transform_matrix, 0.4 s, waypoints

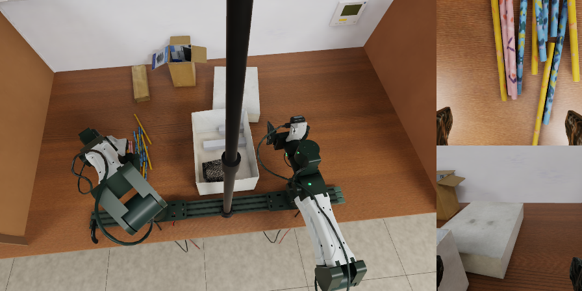R 240 -217 188, 99 12 -8, 12 -99 -5, 93. L 161 360 80, 18 3 -98, 8 -100 -2, 86. Camera -190 34 890, 46 -3 -89, -9 -100 -2
right matrix: 0.086 0.115 0.990 0.240 -0.044 -0.992 0.119 -0.217 0.995 -0.054 -0.080 0.188; gripper: 0.093
left matrix: 0.981 0.078 0.177 0.161 0.073 -0.997 0.034 0.360 0.180 -0.020 -0.984 0.080; gripper: 0.086

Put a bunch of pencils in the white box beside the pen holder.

left matrix: 0.975 0.108 0.196 0.162 0.105 -0.994 0.023 0.364 0.198 -0.002 -0.980 0.078
